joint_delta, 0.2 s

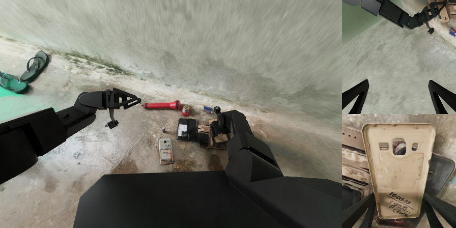R joints -26 -4 -32 -36 36 25 54, 524 -237 21, 1 0 -100, 20 -98 0, 68. L joints 40 -30 -77 39 -37 69 62, 554 146 300, 1 -100 -2, 49 2 -87, 92. Torso joints 323. Base. Camera 222 22 766, 49 -1 -87, -3 -100 -1

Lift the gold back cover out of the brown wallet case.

R500500500500501501499493 L500500500500500500500501 B500500500
